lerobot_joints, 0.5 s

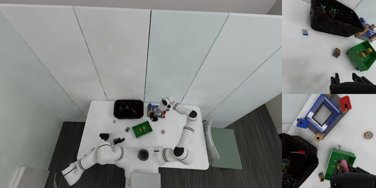R joints 74 78 33 68 -70 69 90, 344 -78 176, -10 29 -95, -75 -65 -12, 14. L joints 28 -72 -45 -116 -58 13 171, 179 194 83, 48 -46 -75, -10 -88 47, 37. Camera -141 22 1462, 50 1 -86, 3 -100 1
{"right_j1.pos": 74.3, "right_j2.pos": 77.8, "right_j3.pos": 33.3, "right_j4.pos": 68.0, "right_j5.pos": -69.6, "right_j6.pos": 68.9, "right_j7.pos": 89.9, "right_grip.pos": 22, "left_j1.pos": 27.8, "left_j2.pos": -71.7, "left_j3.pos": -45.0, "left_j4.pos": -115.8, "left_j5.pos": -57.5, "left_j6.pos": 13.3, "left_j7.pos": 171.0, "left_grip.pos": 59}

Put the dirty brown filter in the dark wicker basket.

{"right_j1.pos": 73.7, "right_j2.pos": 77.6, "right_j3.pos": 33.0, "right_j4.pos": 68.0, "right_j5.pos": -70.0, "right_j6.pos": 68.8, "right_j7.pos": 89.4, "right_grip.pos": 0, "left_j1.pos": 30.5, "left_j2.pos": -82.1, "left_j3.pos": -44.0, "left_j4.pos": -109.8, "left_j5.pos": -42.8, "left_j6.pos": 7.4, "left_j7.pos": 183.1, "left_grip.pos": 60}
